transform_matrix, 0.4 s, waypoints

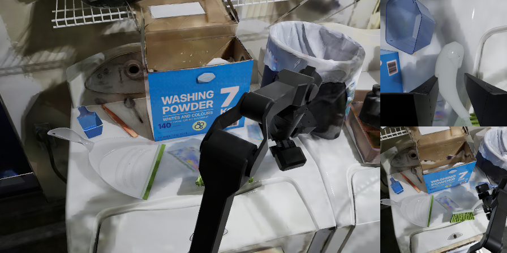R 312 -275 87, 33 -3 -94, -94 -9 -33, 29. Camera -249 49 681, 74 -15 -65, -20 -98 0
matrix: 0.071 -0.941 0.332 0.312 -0.996 -0.086 -0.031 -0.275 0.058 -0.328 -0.943 0.087; gripper: 0.029

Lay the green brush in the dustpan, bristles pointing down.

matrix: 0.229 -0.636 0.737 0.347 -0.917 -0.395 -0.057 -0.166 0.327 -0.663 -0.674 0.133; gripper: 0.000
